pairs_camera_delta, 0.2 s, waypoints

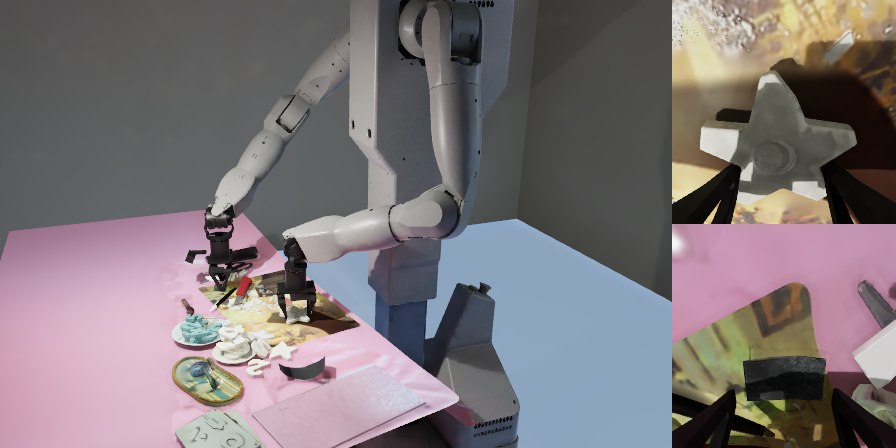R -351 179 2000, 0 94 33, -7 -33 94, 68. L -108 255 1809, 1 94 34, 99 -6 14, 59. Base. Head 0 66. Camera 878, 0 -94 -34

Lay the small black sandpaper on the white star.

R: position x=-1 y=+6 z=+2 grip=-1 | L: position x=-3 y=+4 z=+0 rotation rx=+0.2 ry=+0.0 rz=-0.1 grip=-40
